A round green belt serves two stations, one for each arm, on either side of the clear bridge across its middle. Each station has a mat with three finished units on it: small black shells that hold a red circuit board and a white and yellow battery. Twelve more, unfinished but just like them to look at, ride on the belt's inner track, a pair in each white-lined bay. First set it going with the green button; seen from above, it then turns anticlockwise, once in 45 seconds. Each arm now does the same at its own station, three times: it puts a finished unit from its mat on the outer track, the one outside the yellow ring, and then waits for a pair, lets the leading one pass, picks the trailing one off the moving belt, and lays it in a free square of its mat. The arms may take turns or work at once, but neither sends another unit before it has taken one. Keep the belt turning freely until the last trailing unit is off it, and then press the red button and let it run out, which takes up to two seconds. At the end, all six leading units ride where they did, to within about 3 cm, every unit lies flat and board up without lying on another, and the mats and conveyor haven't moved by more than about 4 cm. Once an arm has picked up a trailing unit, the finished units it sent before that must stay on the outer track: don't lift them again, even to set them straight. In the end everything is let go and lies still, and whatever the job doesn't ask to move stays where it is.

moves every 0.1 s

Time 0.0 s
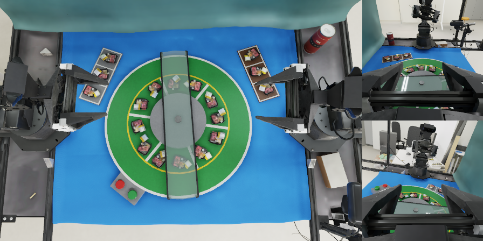C576 R542622286400501498498479598067 L458624290600506502502499400068

R498507505502502496500 L505504496500501504495
R496514510505504492500 L510509491500503509495
R494521517508506488500 L517511484501505514488
R493525523509508485500 L521512479501507516490
R495525526509508484500 L521514476502508518486
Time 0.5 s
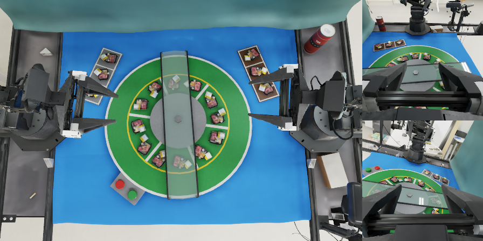C576 R541633291402519505499470595067 L463631284597526496496499400053

R496524526510508484500 L521515475503508518491
R498523526509507484500 L519515474503508518487
R500523527509507483500 L517516474504508518491
R502522526508506482500 L514517472504508518486
R504523526508505482500 L512517472504508517490
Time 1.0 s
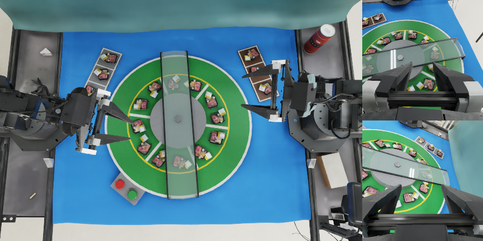C576 R542647301412545517496457590067 L470642273583554487484501401032

R507523526507504482500 L510517472504508517487
R509522526505504482500 L508518472505508517491
R511522525503505482500 L506518471505508517487
R513522524502504482500 L504517471505509517491
R516522522503502481500 L502517471506509517489
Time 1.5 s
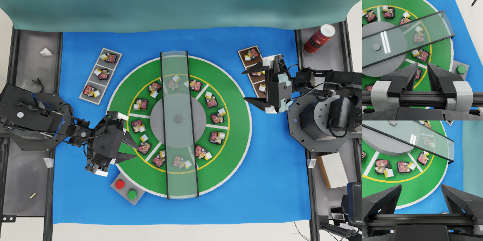C576 R548661310431568524483453586067 L472654260561577482471501404012

R518520522502502481500 L501517471506509517493
R519519520500502481500 L498516470506509516490
R521519519500502481500 L497516471507509516494
R523517517498501481500 L494516472507509516500
R524517516498500481500 L493516473507509515500
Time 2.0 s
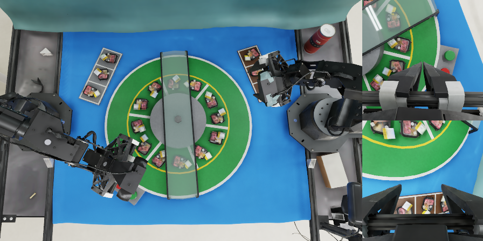C576 R558672316456587523468461586067 L469666248533593485458501409000

R526515514496500481500 L491516473508509515500
R527514512495499481500 L490515473508509515500
R529513509493498482500 L487514475508509515500
R527511507493498484500 L487512477508509514500
R518505506495500489500 L492505484505507509500
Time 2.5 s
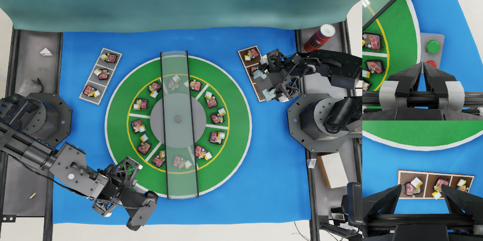C576 R571679319483598513455481587067 L463676237507600495446500416000

R515502504495500491500 L494502487504505506500
R515501504495499492500 L496500489503504505500
R515501504495499492500 L496499490502503505500
R512501503495500494500 L497498491502503503500
R510499502496500495500 L499495494
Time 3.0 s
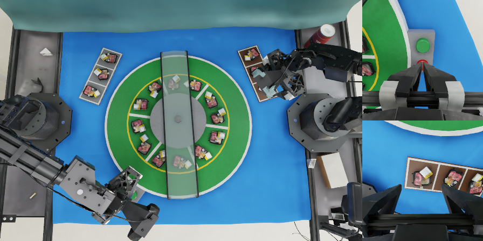C576 R577681319495600504451494587067 L460680234498600501443499418000

R508498502497500496500 L502492496
R507498502497500497500 L503491498
R507498503497500497500 L504491498
R507498503497500497500 L504491498
R505497503 L504491498
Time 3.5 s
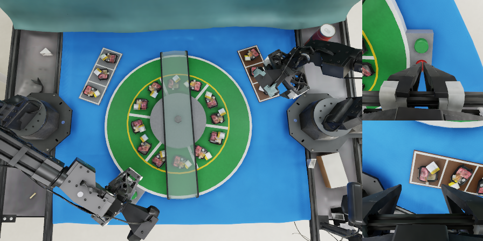C576 R581682319502600498450502586067 L459680233497600502442499419000

R502497503 L503492499
R501496503 L501493500
R500496503 L502493499
R500496503 L502494499
R500496503 L501498500
